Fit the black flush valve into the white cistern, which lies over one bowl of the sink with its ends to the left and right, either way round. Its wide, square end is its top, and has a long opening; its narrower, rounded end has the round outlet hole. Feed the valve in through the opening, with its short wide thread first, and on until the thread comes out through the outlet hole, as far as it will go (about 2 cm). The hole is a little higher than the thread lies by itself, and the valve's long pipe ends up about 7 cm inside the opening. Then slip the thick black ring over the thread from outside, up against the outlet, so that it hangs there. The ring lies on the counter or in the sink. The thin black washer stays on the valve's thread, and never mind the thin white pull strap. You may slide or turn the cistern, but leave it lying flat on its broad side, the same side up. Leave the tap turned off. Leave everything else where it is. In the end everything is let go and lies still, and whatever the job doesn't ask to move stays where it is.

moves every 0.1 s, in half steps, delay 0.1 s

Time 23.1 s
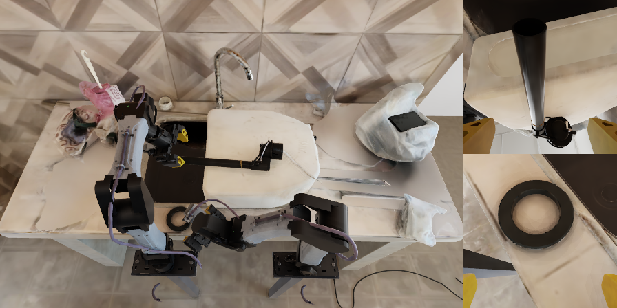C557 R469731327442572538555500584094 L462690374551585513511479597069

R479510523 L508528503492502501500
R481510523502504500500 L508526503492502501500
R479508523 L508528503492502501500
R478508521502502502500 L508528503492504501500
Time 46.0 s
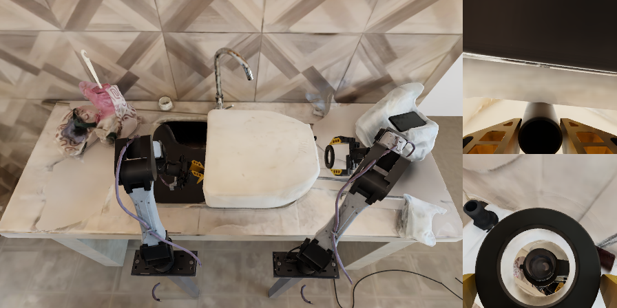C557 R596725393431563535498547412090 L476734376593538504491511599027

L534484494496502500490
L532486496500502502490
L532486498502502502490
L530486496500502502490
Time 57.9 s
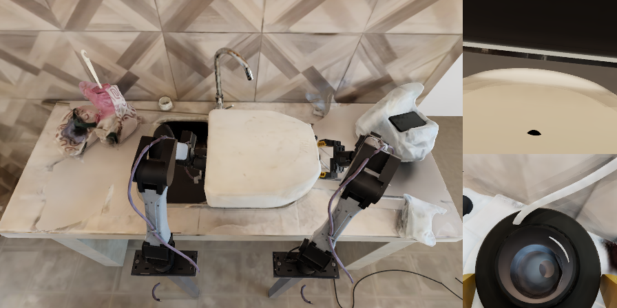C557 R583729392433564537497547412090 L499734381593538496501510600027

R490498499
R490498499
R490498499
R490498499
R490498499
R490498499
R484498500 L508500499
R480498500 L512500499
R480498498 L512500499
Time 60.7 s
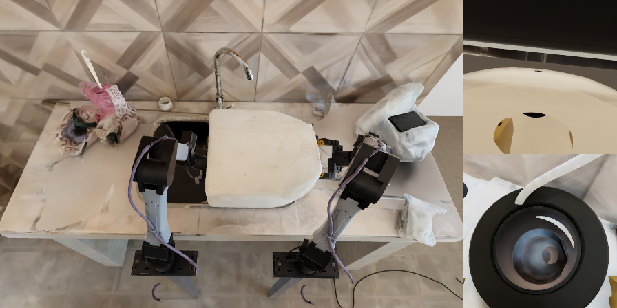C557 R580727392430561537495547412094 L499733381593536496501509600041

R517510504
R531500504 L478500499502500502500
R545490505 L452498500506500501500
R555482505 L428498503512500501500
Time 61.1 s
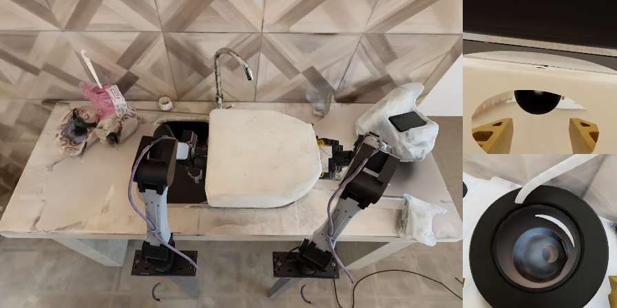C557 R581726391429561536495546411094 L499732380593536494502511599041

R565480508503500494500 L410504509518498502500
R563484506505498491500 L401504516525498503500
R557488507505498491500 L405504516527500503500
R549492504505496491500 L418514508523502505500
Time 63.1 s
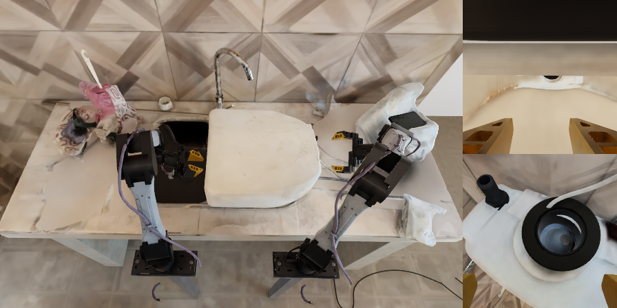C557 R596718393430561537495547412094 L473729383594534499501500600041

R506504499 L488516487495502509500
L495510491497502504500
L497506492
L499502494
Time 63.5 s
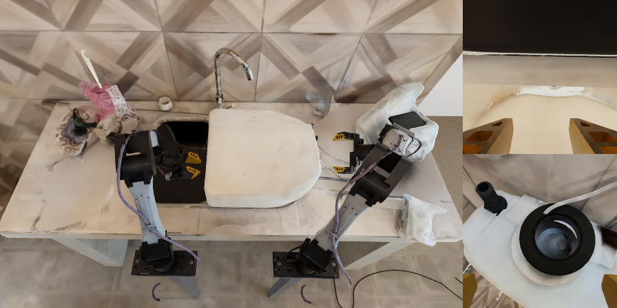C557 R597719393431563536497547412094 L471731382593537497502501600041

L502502496
hold
hold
hold
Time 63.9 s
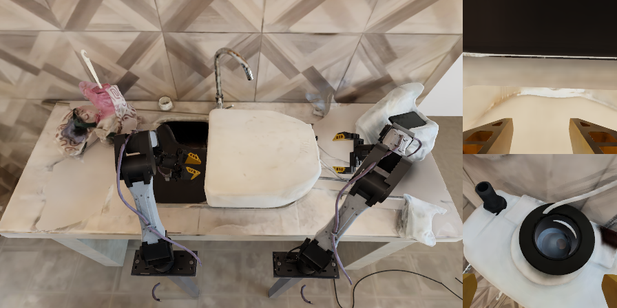C557 R597719392431563536497547412094 L470732381593538497503502600041

R488522503502500500490
R480540504500500500490
R474542499498500502495
R469540494493500505490
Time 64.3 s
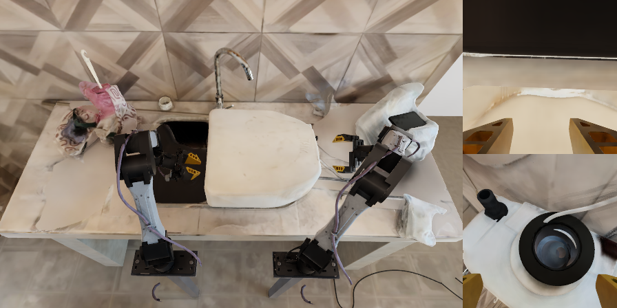C557 R597722393432563538497549413085 L470732381593538497503502600041

R466538498495500505490
R464538498495500505495
R465534496493500507500
R469524496495500507500
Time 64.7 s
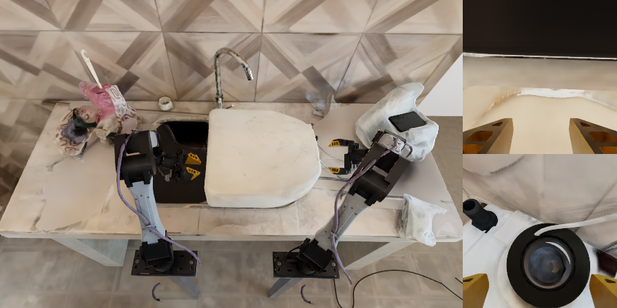C557 R595727394432563537497549413075 L470732381593538497503502600041

R471520495495500507500
R467518494495500507500
R465518496495500507500
R463516496497500504500
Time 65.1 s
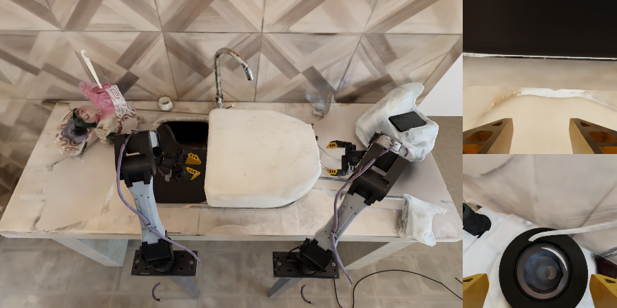C557 R594730393432564537497548412075 L471732381593538497503502600041

R463512496497500504500
R469506494497500506500
R475498495
R482494498
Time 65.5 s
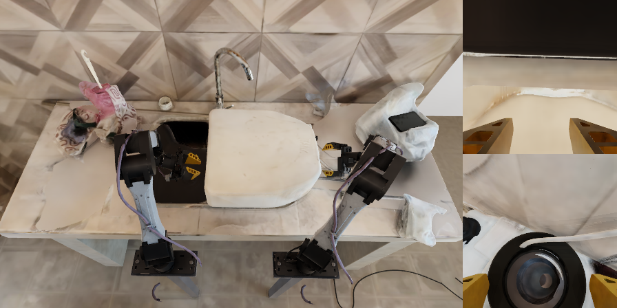C557 R591732393432564536497547412075 L471732381593537497502502600041

R482494498
R482494498
R482494498
R484494498
R490490499
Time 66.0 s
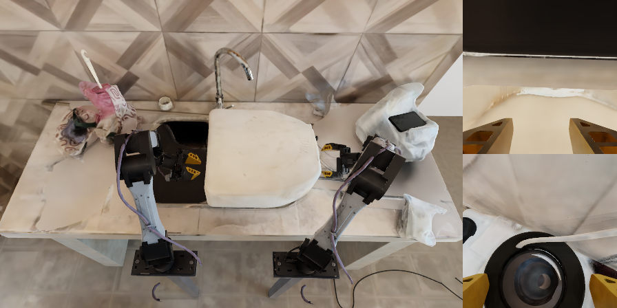C557 R590733393431563535496546411075 L471732381593537497502502600041

R496488500
R500488502
R500494502
hold
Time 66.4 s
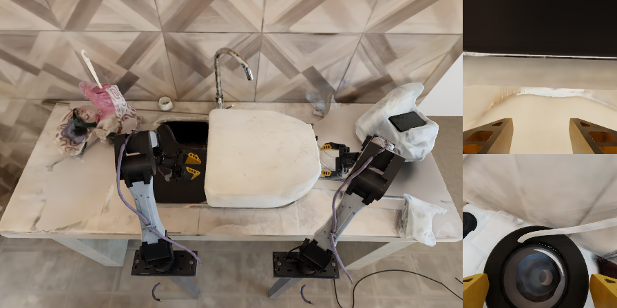C557 R589732393430562536496547412075 L471732381593537497502502600041

hold
hold
R494502501
R488502503500496498500
R482500504
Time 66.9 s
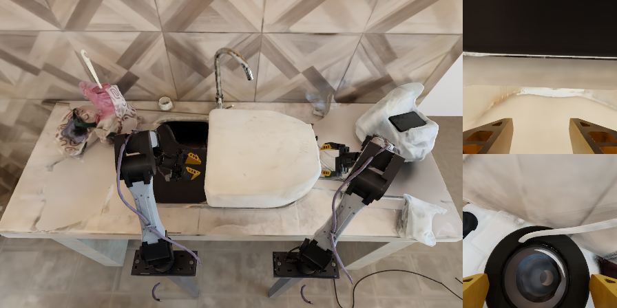C557 R588732393430562536496547412075 L471732381593537497502502600041

R482498504500494498500
R490498501
R492500501498496500500
R488500501
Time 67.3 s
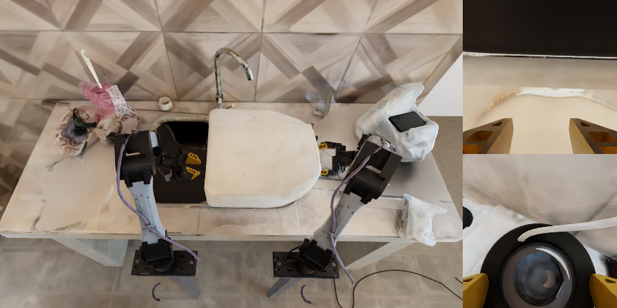C557 R586732394430562534498547412075 L471732381593537497502502600041

R490500503
R490500503
R490500501
R490500501
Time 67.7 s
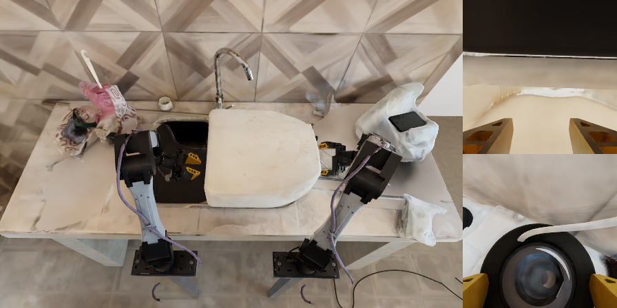C557 R586732394430562534498547412075 L471732381593537497502502600041

R490500501
R490500501
R490500503
R492500503
R494500503
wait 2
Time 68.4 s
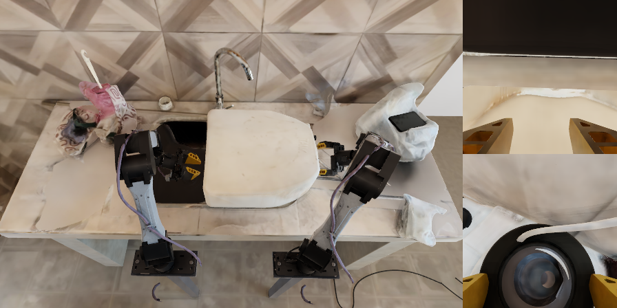C557 R584732394429563533499546411075 L471732381593537497502502600041

hold
R518496498502502498500
R534494494502506498500
R549468492502508498500
R561444491502508498500
R572428495505506495500
R580422498509506493500
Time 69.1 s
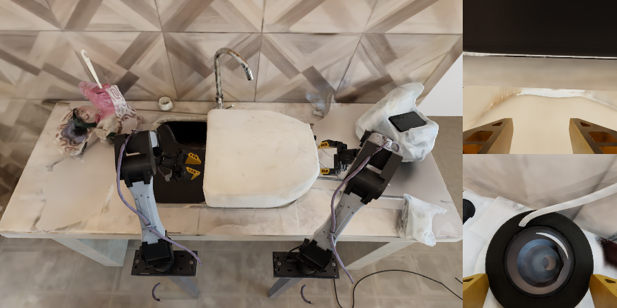C557 R586726393428562532497543410075 L471732381593537497502502600041

R562450498509504493500
R546482498507504493500
R532502494503504496500
R528504495
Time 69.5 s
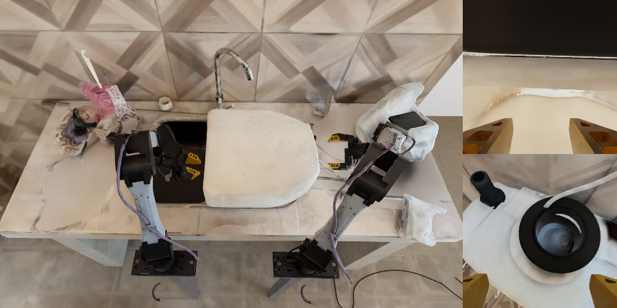C557 R592718393429562534498547412075 L471732381593537497502502600041

R528504495
R528504495
R524504495
R516504498
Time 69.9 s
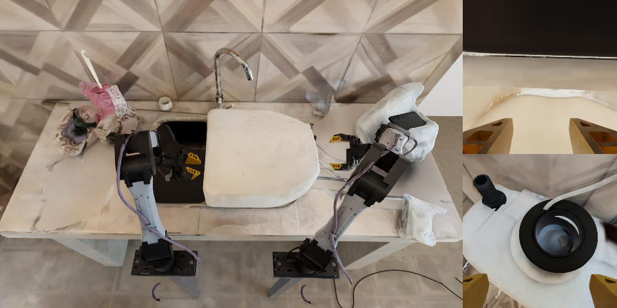C557 R594718393430562536497547412075 L471732381593537497502502600041

R508504499
R502504502
R502504500
R500504500
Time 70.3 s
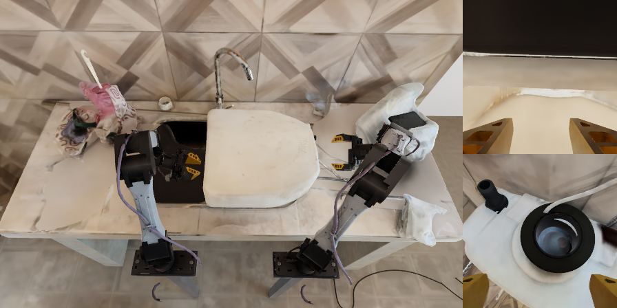C557 R595718393431563536497547412075 L471732381593537497502502600041

R500504500
R500504500
R500504500
R500504500
R500504500
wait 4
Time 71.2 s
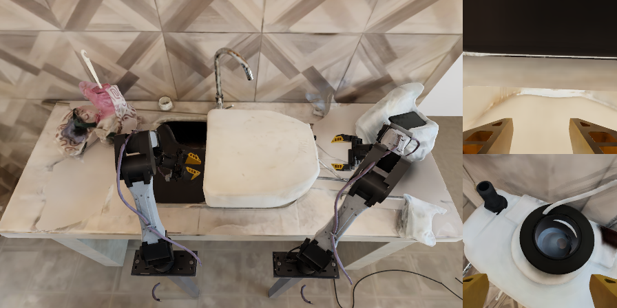C557 R595718393431563536497547412075 L471732381593537497502502600041

hold
hold
hold
hold
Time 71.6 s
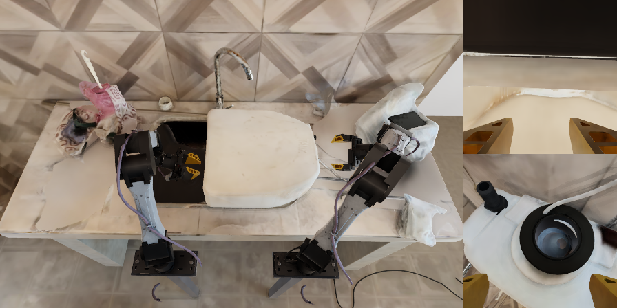C557 R595718393431563536497547412075 L471732381593537497502502600041

hold
hold
hold
hold
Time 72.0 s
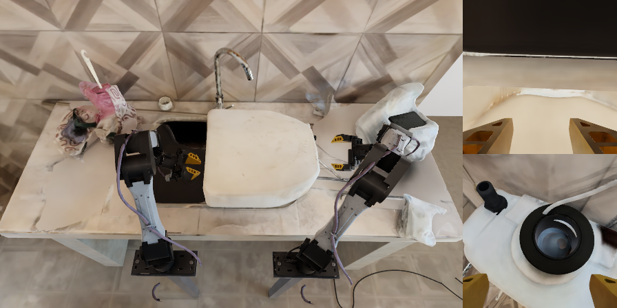C557 R595718393431563536497547412075 L471732381593537497502502600041

hold
hold
hold
hold
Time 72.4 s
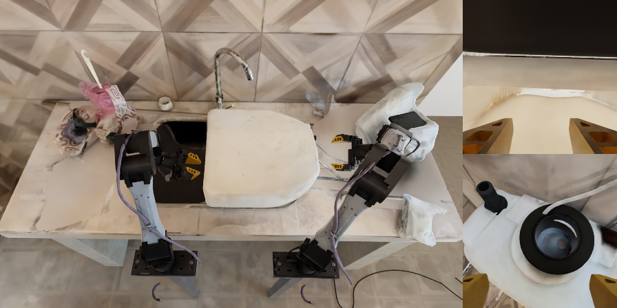C557 R595718393431563536497547412075 L471732381593537497502502600041

done
